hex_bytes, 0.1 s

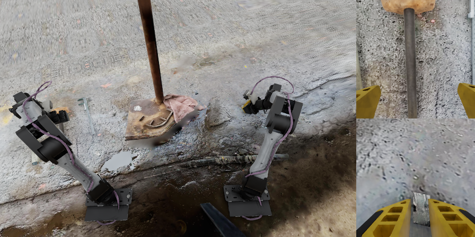R 386 903 682, -54 73 42, 61 0 79, 20. L -626 807 514, -13 94 32, 92 -1 40, 94. Camera 916, -1 83 56, 100 1 0

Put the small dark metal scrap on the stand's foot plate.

8297BF7B37F88087F9FFF8058057FC7FA805811007
